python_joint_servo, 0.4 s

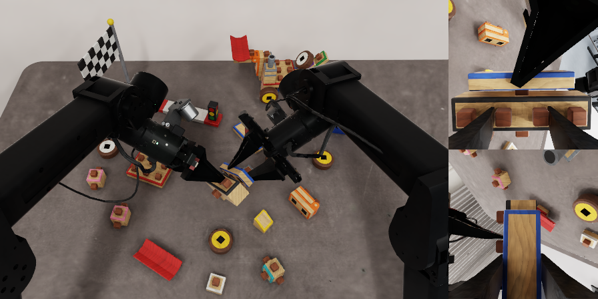R joints 18 121 110 -78 -55 36, 352 -47 172, -25 78 -58, -42 -63 -65, 31. L joints -25 118 106 -64 54 18, 341 -1 180, -23 -79 -57, -65 -31 69, 45. Camera 19 -5 714, 58 -3 -81, -4 -100 0
right.servo_j([0.316, 2.116, 1.911, -1.355, -0.953, 0.626])
right.gripper.move(0.031)
left.servo_j([-0.436, 2.067, 1.851, -1.118, 0.940, 0.317])
left.gripper.move(0.045)

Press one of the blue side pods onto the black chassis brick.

right.servo_j([0.335, 2.090, 1.865, -1.313, -0.956, 0.660])
right.gripper.move(0.018)
left.servo_j([-0.435, 2.069, 1.855, -1.099, 0.947, 0.317])
left.gripper.move(0.033)
